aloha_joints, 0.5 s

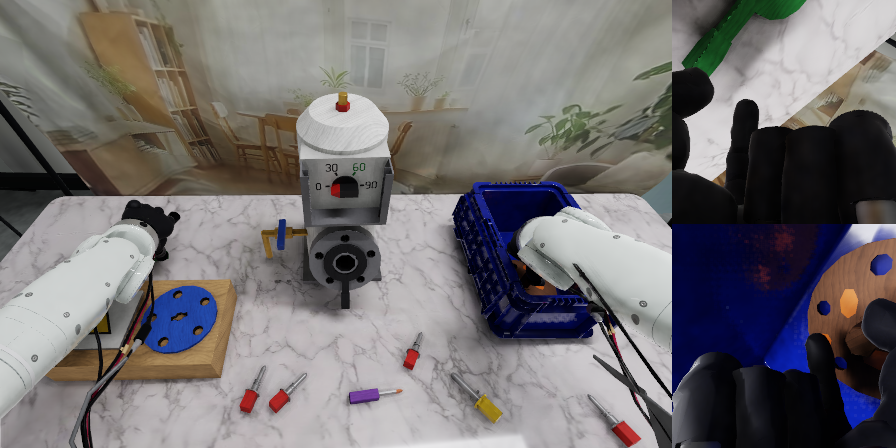R joints -38 -48 19 -61 -65 3 38, 561 -416 61, -28 -33 -90, -94 30 18, 32, tips -19 -136 198, -7 -171 193, -30 -138 95, -13 -136 83, 2 -128 80. L joints 49 -63 -47 -42 80 10 -7, 644 385 44, 9 18 -98, 94 30 14, 25, tips -32 150 185, -22 173 181, -29 139 86, -18 136 76, 1 130 70. Camera 166 -11 624, 68 0 -73, 0 -100 0
[0.864, -1.095, -0.812, -0.726, 1.397, 0.169, -0.125, 0.26, -0.032, 0.150, 0.185, -0.022, 0.173, 0.181, -0.029, 0.139, 0.086, -0.018, 0.136, 0.076, 0.001, 0.130, 0.070, -0.663, -0.835, 0.325, -1.061, -1.141, 0.045, 0.672, 0.35, -0.019, -0.136, 0.198, -0.007, -0.171, 0.193, -0.030, -0.138, 0.095, -0.013, -0.136, 0.083, 0.002, -0.128, 0.080]

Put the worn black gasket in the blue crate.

[0.864, -1.094, -0.812, -0.724, 1.397, 0.169, -0.126, 0.29, -0.031, 0.151, 0.185, -0.021, 0.173, 0.181, -0.029, 0.139, 0.086, -0.018, 0.136, 0.076, 0.001, 0.130, 0.070, -0.614, -0.750, 0.348, -1.210, -1.117, 0.009, 0.767, 0.39, -0.019, -0.136, 0.198, -0.007, -0.171, 0.193, -0.030, -0.138, 0.095, -0.013, -0.136, 0.083, 0.002, -0.128, 0.080]
